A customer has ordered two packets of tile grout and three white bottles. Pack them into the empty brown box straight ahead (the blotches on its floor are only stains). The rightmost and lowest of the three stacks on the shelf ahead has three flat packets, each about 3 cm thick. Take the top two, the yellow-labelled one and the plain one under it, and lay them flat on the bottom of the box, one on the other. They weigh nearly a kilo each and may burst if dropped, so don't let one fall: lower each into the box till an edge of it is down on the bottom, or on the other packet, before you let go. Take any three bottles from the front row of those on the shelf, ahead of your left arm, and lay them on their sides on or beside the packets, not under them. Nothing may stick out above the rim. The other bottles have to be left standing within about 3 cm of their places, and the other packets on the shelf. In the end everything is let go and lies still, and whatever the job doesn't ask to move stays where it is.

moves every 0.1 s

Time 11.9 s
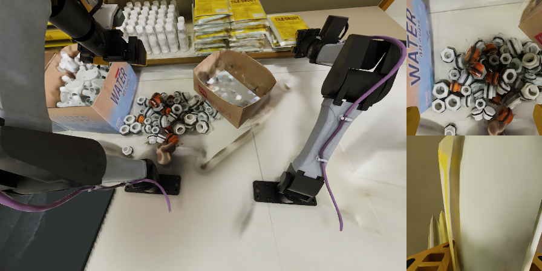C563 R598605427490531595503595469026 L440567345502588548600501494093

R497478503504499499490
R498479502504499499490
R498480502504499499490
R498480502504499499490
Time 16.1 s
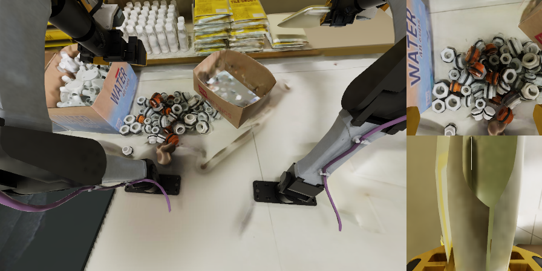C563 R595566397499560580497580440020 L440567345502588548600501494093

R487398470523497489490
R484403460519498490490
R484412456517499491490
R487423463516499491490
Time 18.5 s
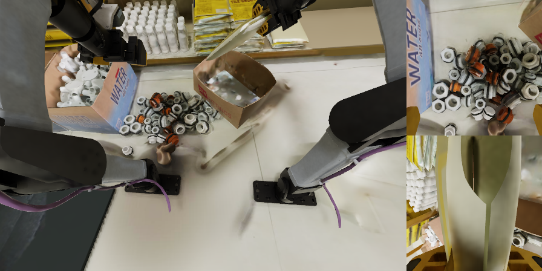C563 R531558365457575550547566442020 L440567345502588548600501494093

R492505507504494501490
R496502511505497501490
R496502511505497501490
R495502511505497502490
R495502511505497502490
R495502511505497502490
R495502511505497502490
R495513513506498502490
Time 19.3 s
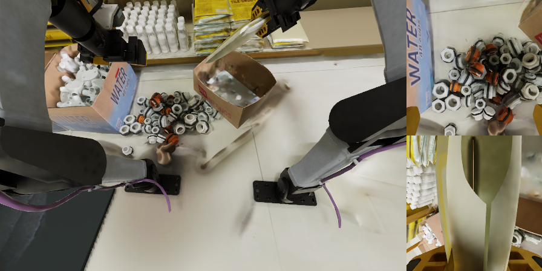C563 R531559364456576549549565442020 L440567345502588548600501494093

R495524515507498502490
R496531516508498502490
R496527518511498503490
R494522521515498503490
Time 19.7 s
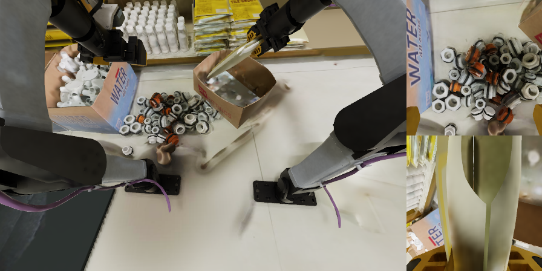C563 R531575364457580543549560437020 L440567345502588548600501494093

R492519524518498504490
R491507523518498504490
R489510522518498504490
R488515522517498504490
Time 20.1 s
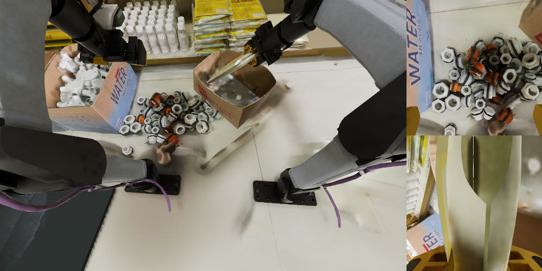C563 R531585366457578546549563440020 L440567345502588548600501494093

R487515520516498505490
R487521518514499505490
R486523518514498505490
R486515517514498505490
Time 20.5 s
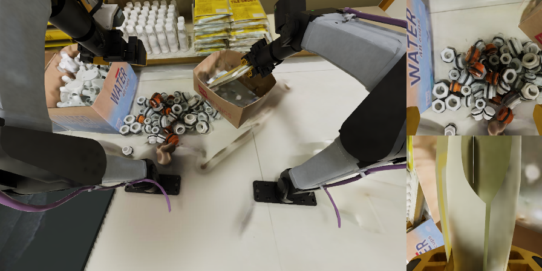C563 R531597368457577547548564440020 L440567345502588548600501494093

R487510515514498504490
R487508515514498504490
R488512514513498504490
R489516511511498504490
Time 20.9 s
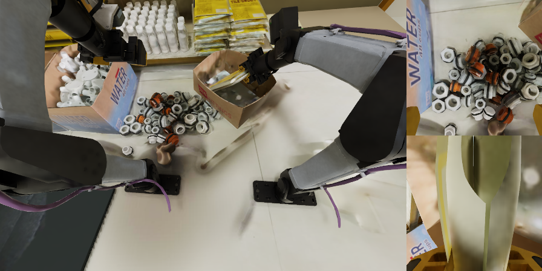C563 R530603368457576549548565441020 L440567345502588548600501494093

R490519509510498504490
R490521508509499504490
R491518505507498504490
R492522502505498502490
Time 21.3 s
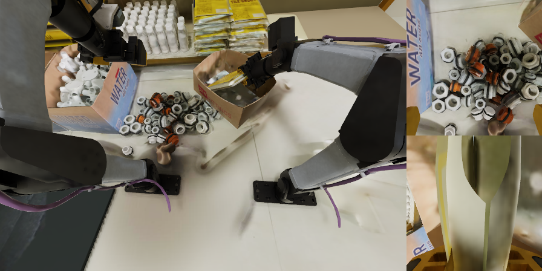C563 R529606370455572553546570445020 L440567345502588548600501494093

R494526500503498501490
R494530499
R495529498
R496531496
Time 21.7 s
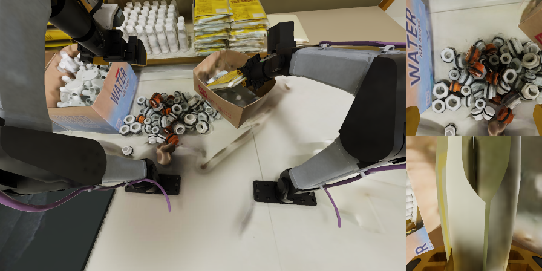C563 R528607370453569555544572447020 L440567345502588548600501494093

R497532495
R497534495
R498536494497499498490
R498538493497500498490
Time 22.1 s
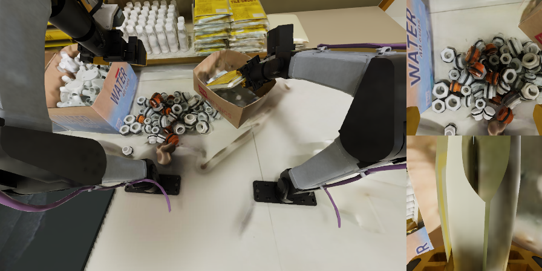C563 R528608371452567557544574449020 L440567345502588548600501494093

R499540493496500498490
R499539493496500497490
R499538492495499497490
R499538492495499497490
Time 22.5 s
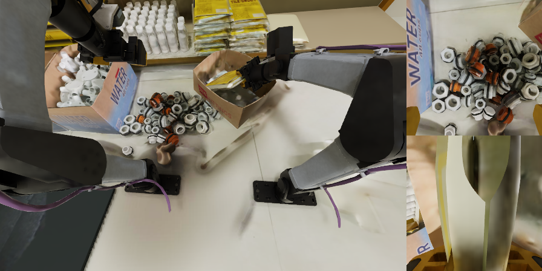C563 R528609371452566557543575449020 L440567345502588548600501494093

R499538492495499497490
R499538492495499497490
R499537492495499497490
R499537492495499497490
R500536492494500496490
R501535491494500496490
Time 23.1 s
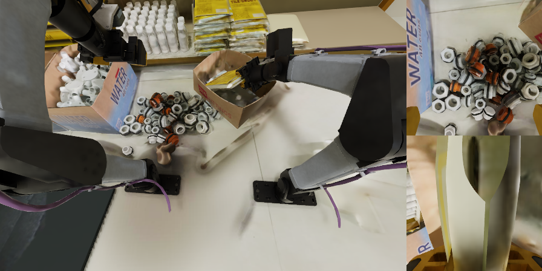C563 R528609371451565558543576450020 L440567345502588548600501494093

R501535491494500496490
R501535491493500496490
R501535491493500496490
R501534491493500496490
R501534491493500496490
R501534491493500496490
R501534491493500496490
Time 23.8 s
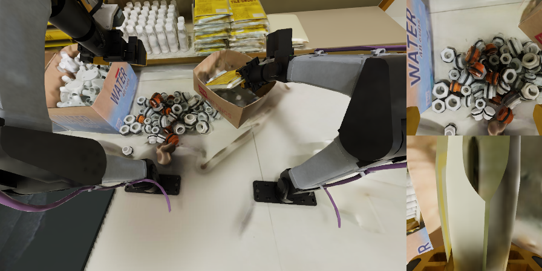C563 R527609371451565558542576451020 L440567345502588548600501494093

R501534490493500496490
R501533489493500496490
R502531488492500495490
R503530487491500495490
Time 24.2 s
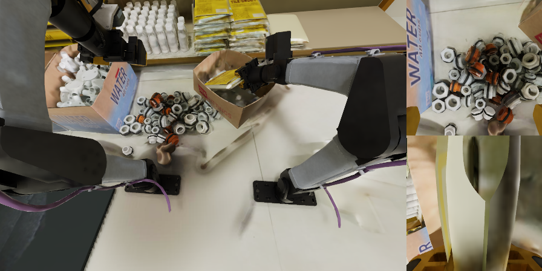C563 R527610372450563559542578453020 L440567345502588548600501494093

R503530487491500495490
R503530487491500495490
R503529487491500495490
R503529487491500495490
R503529486491501495490
R501517485487500494514
R499506484483500493506
R497500482477500491526
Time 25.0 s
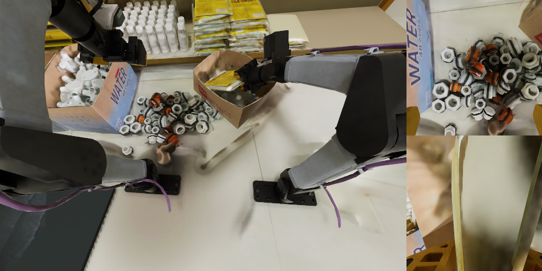C563 R527611371453568555544573448032 L440567345502588548600501494093

R496491483476499492517
R500505479474499489514
R506527473470500485500
R513544464467501482500
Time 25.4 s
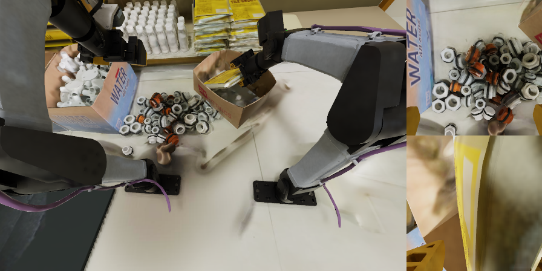C563 R525608372459579545551561439049 L440567345502588548600501494093

R517550457465501481500
R520545451467500481500
R523536449468500482500
R526519446471501485500
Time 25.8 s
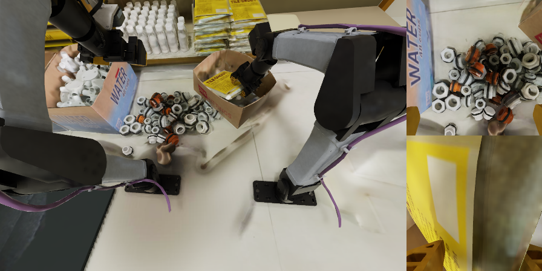C563 R529620365472592526558538428049 L440567345502588548600501494093

R527506445474501487500
R522486455481501492500
R516469463486501497500
R515465463487501498500
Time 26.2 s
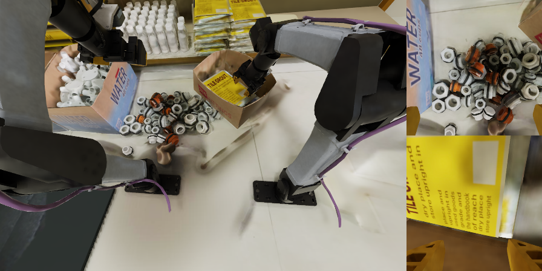C563 R531614364475594524561534428049 L440567345502588548600501494093

R518463462488503499500
R521466461487504500500
R520473460486504501500
R530483465487507502500 L505503512504499500492
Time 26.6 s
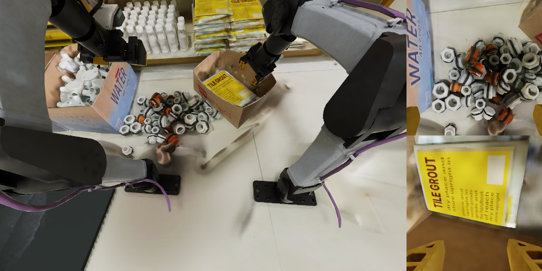C563 R535600365474592531558540429049 L440567345502588548600501494092

R538493469488510502500 L511506525508499500492
R545499474489513503500 L515508536512498500500
R535504473488511502500 L511505532512497500500
R532504476490510503500 L509501536514496500492
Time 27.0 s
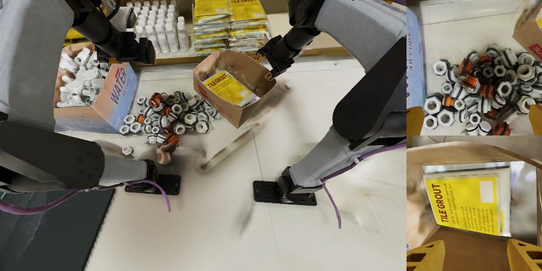C563 R548596367477590536549543424049 L445571352504585553600500493084

R532503479492510504500 L509500539516495500492
R538501484495512505500 L512502544517495500495
R532503483494511504500 L509501537514495500500
R529503485495510505500 L508499539515495500492
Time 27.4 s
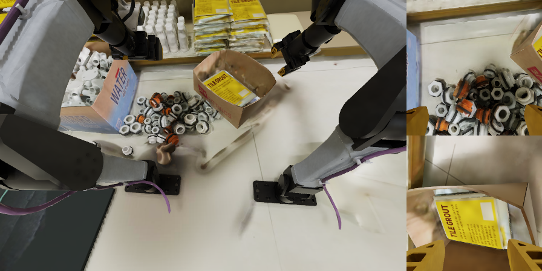C563 R560594370480587544539548422049 L450573361503578562600501494076

R528504486496510506500 L509500543516495499492
R533502489497512507500 L513504546517495499500
R528504487495511506500 L510503539514496499500
R526506490496511507500 L510501540515495500492
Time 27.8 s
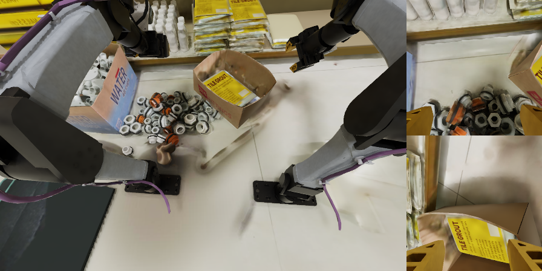C563 R572591373483584552530555422049 L454576371503571570600501496069

R526506494498511507500 L510498543517495500492
R532506499500513508500 L513501546518495499495
R527509496498512508500 L510501538515495499500
R524515502499511508500 L510499539516495499492
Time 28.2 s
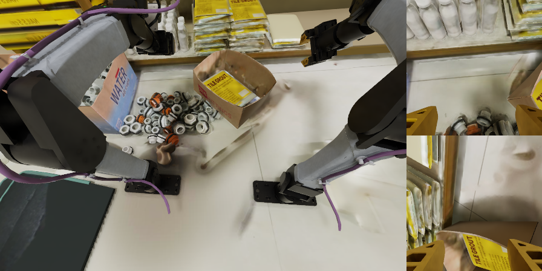C563 R582587377488577562522563426049 L458579381501563577600501498061

R523520508500510509500 L511497542518495499492
R528525513501511509500 L514499546520495499500
R522531507497509509500 L510499537516495499500
R520537510498508509495 L510498537516495499492
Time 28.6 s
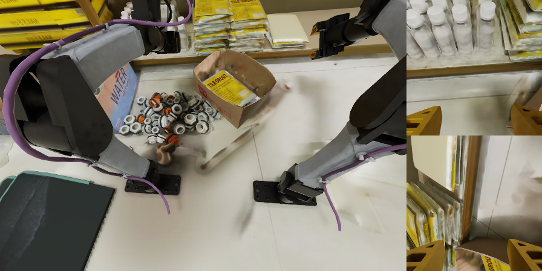C563 R591585384493569572516572433048 L462582391500554584600501499053

R519539513500508509495 L511494540518495498492
R523543519503508509500 L514496545520495498495
R518542511499507509500 L510497535516496498500
R518542514500507509500 L509496534516496498492
